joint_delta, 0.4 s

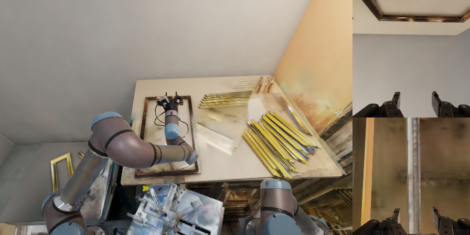R joints -21 44 39 -281 20 19, 271 -747 -439, 99 -4 -10, 4 100 1, 56. L joints 38 -40 88 -227 -38 0, 731 1 260, 100 0 0, 0 100 0, 56. Camera -64 -16 940, 66 -1 -75, -3 -100 -2

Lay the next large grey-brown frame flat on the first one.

R535504479481466536496 L500500500500500500501
